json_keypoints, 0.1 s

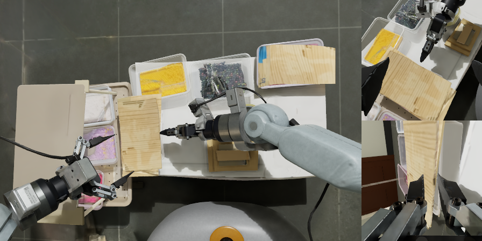R 418 173 75, -7 89 -45, 3 -45 -89, 15. L 376 233 251, 38 -60 -70, -85 -53 0, 92. Camera 440 4 910, 1 15 -99, -1 -99 -15
{"right": {"points": [426.6, 66.5, 129.1, 417.3, 181.2, 90.8, 418.5, 165.3, 59.4]}, "left": {"points": [330.5, 305.7, 335.6, 328.1, 203.7, 251.3, 423.0, 263.2, 250.9]}}

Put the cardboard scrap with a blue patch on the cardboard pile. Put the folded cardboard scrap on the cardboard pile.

{"right": {"points": [425.9, 61.5, 128.6, 415.8, 176.2, 90.2, 417.3, 159.7, 57.9]}, "left": {"points": [330.6, 305.9, 335.5, 328.2, 203.8, 251.2, 423.1, 263.6, 250.7]}}
